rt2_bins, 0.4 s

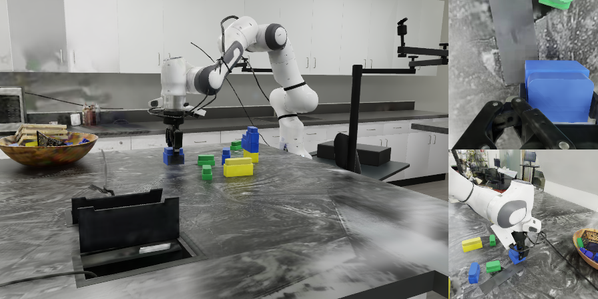R 640 -93 43, 2 1 -100, 44 90 2, 63. Camera 1552 961 325, -73 -65 -18, -67 75 1

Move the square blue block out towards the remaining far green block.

0 131 131 119 127 128 128 188
